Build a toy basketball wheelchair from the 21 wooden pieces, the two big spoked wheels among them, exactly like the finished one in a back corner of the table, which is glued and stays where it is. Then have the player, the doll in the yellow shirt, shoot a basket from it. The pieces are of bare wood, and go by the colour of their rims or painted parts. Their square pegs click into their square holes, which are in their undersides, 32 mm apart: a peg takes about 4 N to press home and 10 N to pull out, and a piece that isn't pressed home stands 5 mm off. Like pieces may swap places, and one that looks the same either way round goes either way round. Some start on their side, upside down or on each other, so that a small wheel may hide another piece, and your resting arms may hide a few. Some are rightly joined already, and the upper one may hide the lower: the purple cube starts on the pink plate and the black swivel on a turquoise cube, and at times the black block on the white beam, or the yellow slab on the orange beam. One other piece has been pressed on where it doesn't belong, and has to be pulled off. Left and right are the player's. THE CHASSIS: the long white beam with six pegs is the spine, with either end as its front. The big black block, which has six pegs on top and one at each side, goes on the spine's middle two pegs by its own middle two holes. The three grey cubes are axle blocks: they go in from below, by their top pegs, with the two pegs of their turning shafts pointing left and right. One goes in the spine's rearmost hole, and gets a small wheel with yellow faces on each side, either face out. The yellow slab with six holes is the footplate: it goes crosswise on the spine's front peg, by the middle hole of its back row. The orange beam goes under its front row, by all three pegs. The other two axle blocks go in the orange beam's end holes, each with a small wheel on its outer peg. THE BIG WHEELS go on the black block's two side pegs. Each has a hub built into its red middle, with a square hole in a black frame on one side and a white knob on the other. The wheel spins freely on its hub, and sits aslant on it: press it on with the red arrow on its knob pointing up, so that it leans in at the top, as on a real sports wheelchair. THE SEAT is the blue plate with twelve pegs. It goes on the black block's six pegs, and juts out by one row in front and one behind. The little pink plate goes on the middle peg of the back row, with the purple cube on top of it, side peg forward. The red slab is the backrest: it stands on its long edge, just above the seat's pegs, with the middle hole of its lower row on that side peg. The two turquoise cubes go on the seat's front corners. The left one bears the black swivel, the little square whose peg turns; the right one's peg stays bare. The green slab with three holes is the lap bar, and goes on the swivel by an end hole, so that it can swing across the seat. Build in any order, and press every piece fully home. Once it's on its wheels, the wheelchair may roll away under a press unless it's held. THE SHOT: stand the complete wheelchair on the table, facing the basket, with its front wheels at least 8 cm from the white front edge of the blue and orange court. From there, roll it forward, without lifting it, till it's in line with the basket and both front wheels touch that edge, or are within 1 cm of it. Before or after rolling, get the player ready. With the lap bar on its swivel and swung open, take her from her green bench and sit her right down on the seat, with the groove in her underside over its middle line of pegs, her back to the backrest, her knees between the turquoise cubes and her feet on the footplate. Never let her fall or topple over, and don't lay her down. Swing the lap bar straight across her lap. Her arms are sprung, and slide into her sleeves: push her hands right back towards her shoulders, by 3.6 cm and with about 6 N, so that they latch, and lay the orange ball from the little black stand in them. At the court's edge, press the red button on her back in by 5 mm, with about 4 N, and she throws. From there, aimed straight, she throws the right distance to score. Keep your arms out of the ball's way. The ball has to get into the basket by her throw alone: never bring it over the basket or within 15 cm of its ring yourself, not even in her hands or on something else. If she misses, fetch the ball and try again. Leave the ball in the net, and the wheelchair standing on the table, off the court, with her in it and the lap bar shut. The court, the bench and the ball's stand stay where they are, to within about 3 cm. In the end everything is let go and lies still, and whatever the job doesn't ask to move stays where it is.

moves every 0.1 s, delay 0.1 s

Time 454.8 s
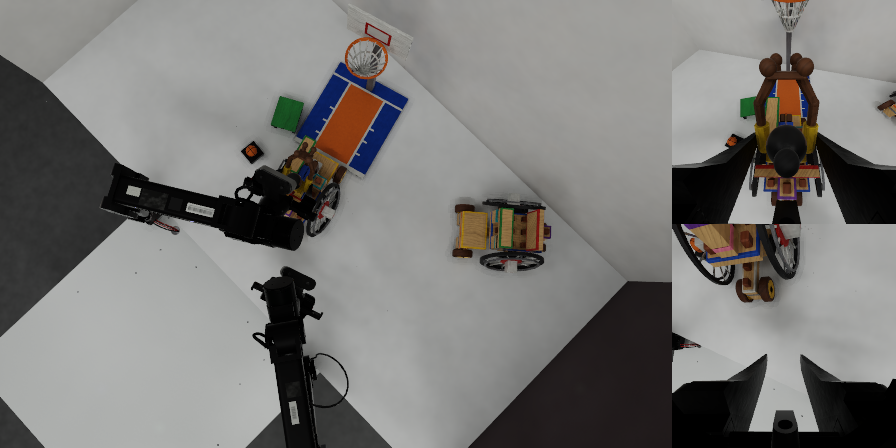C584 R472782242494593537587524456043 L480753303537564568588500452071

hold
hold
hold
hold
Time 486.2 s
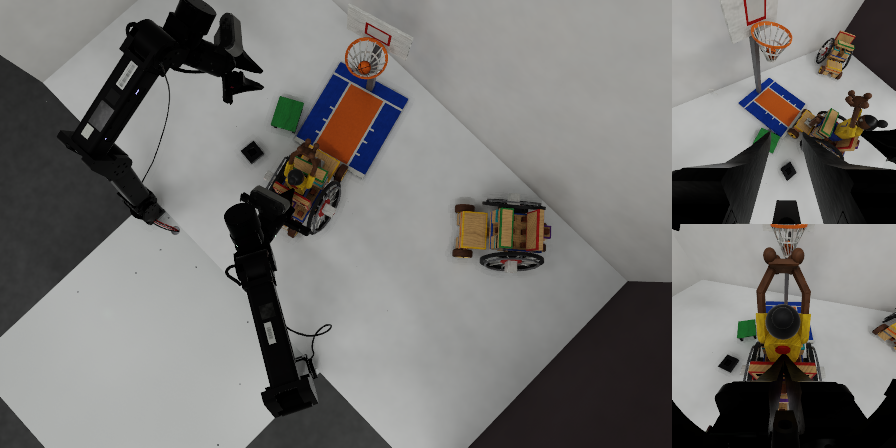C584 R476760298540555573588500452000 L461735352573568495512480403038

R488498480
R489499478
R488495474
R487489470498500500500
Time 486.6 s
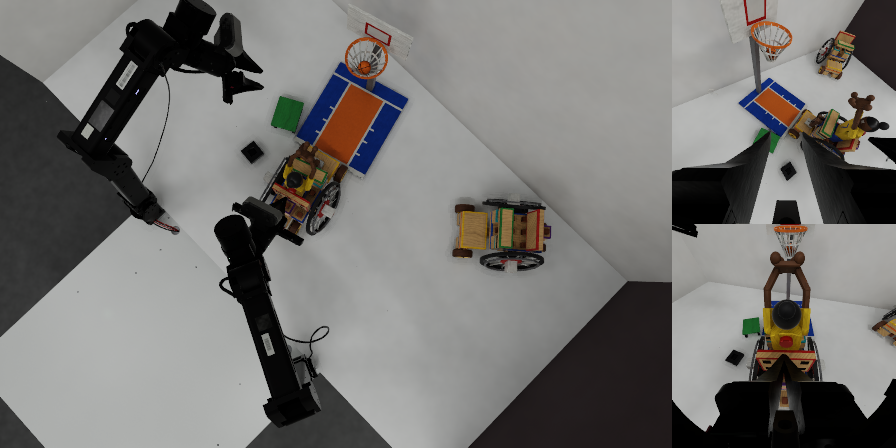C584 R471759291539554575588502453000 L461735352573568495512480403038

R489487471
R491487474
R494491479499501499540
R496493483499501499540
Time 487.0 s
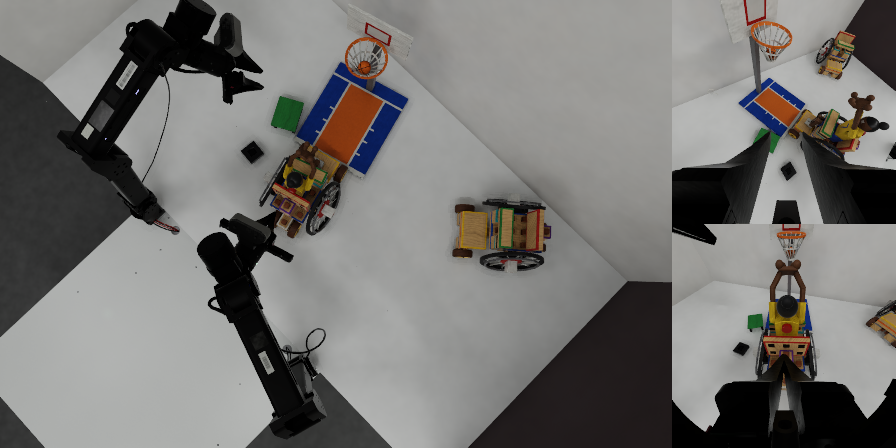C584 R466753282538555575589502454012 L461735352573568495512480403038

R499496490499501499540
R501498494499501499524
R501500496499501499510
R501500497
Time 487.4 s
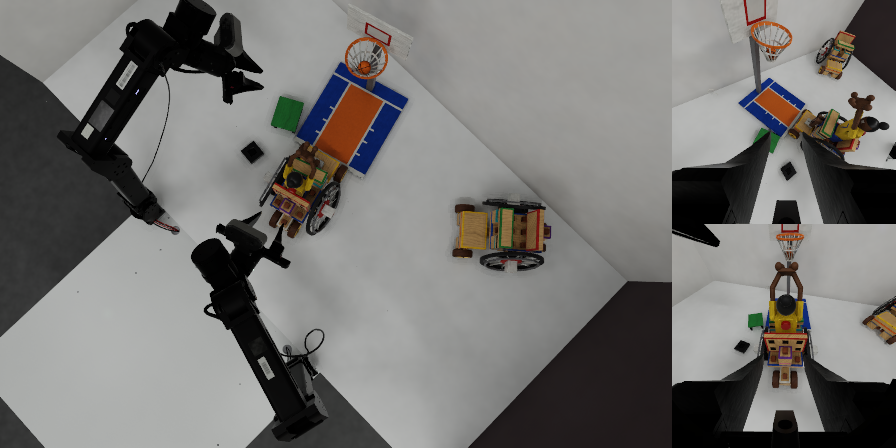C584 R465752280538555574588502453054 L461735352573568495512480403038

R501500497
R501500497
R501499497
R501499498
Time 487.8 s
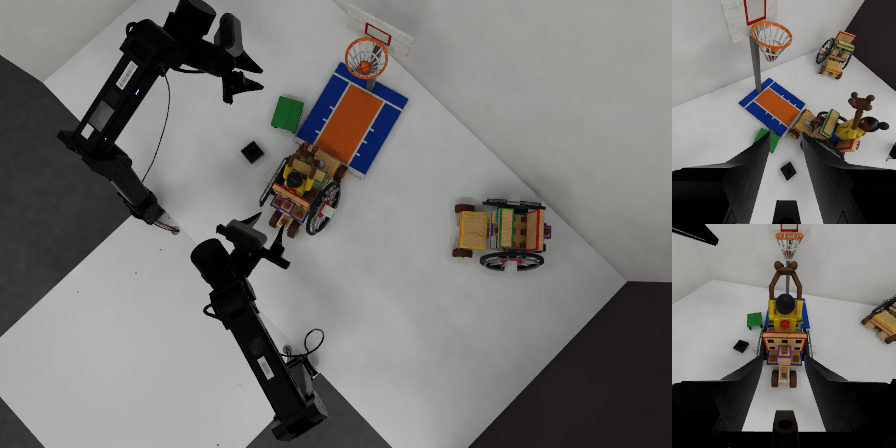C584 R465752279539555574588501453055 L461735352573568495512480403038

hold
hold
hold
hold
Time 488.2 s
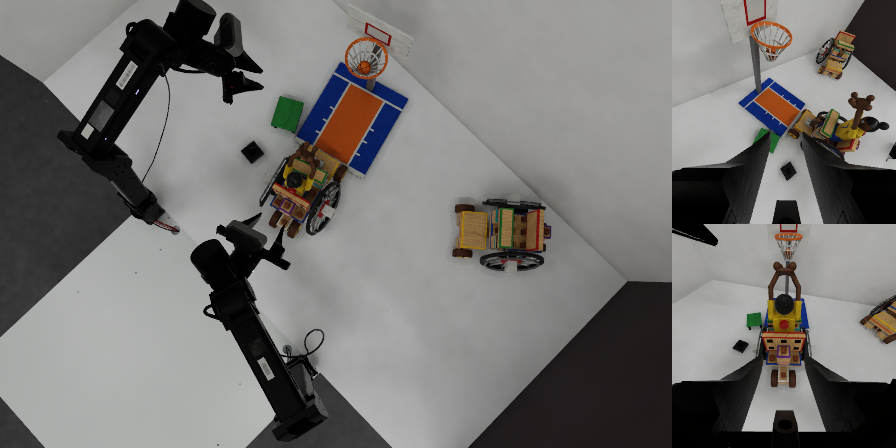C584 R466752279539555574588501453055 L461735352573568495512480403038

hold
hold
hold
hold
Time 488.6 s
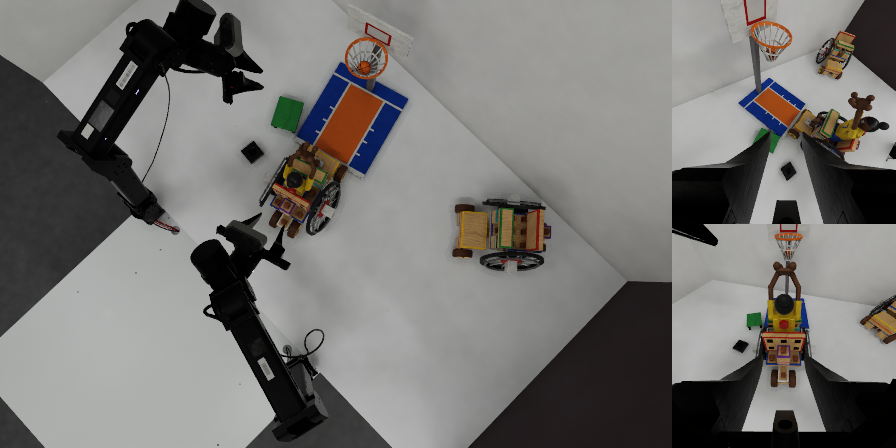C584 R466752279539555574588501453055 L461735352573568495512480403038

hold
hold
hold
hold
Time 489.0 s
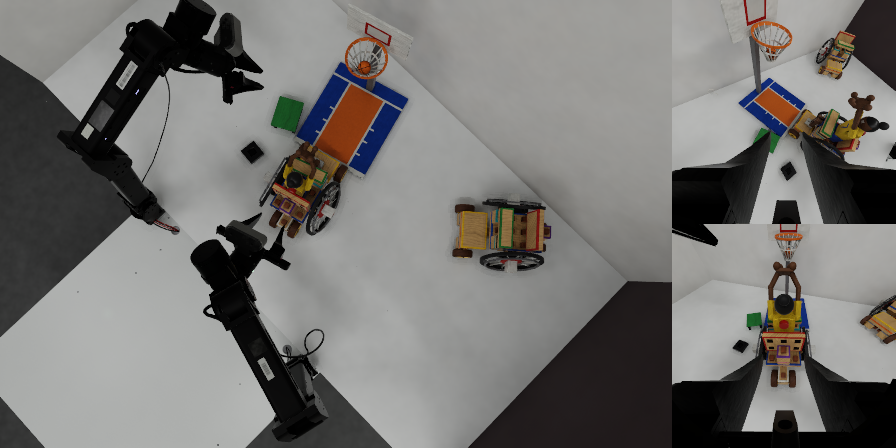C584 R466752279539555574588501453055 L461735352573568495512480403038

hold
hold
hold
hold
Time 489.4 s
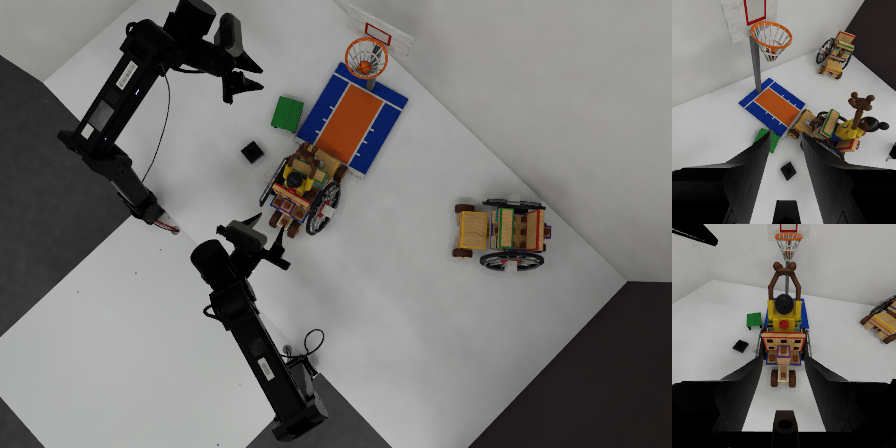C584 R466752279539555574588501453055 L461735352573568495512480403038

done
